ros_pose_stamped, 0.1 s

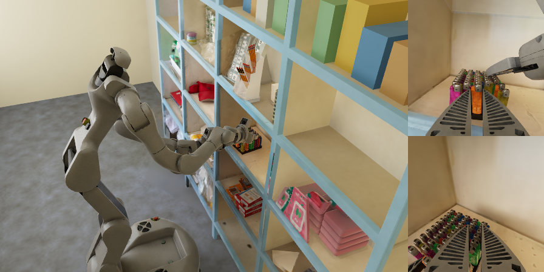R 715 26 91, 71 49 -50, 57 -82 1, 25. L 619 64 63, 98 12 -16, 14 -98 12, 21. Base. Camera -180 -1477 1269, 30 77 -56, 93 -37 0
right_pose: {position: {x: 0.7153, y: 0.0261, z: 0.0913}, orientation: {x: -0.826, y: -0.260, z: -0.478, w: 0.147}}
right_gripper: {position: 0.0248}
left_pose: {position: {x: 0.6193, y: 0.0643, z: 0.0626}, orientation: {x: -0.757, y: -0.091, z: -0.647, w: 0.000}}
left_gripper: {position: 0.0214}
base: {forward: 0.0000, left: 0.0000, turn_left: 0.000}

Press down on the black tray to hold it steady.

right_pose: {position: {x: 0.7144, y: 0.0262, z: 0.0885}, orientation: {x: -0.827, y: -0.261, z: -0.476, w: 0.147}}
right_gripper: {position: 0.0263}
left_pose: {position: {x: 0.6197, y: 0.0634, z: 0.0608}, orientation: {x: -0.758, y: -0.086, z: -0.647, w: 0.008}}
left_gripper: {position: 0.0103}
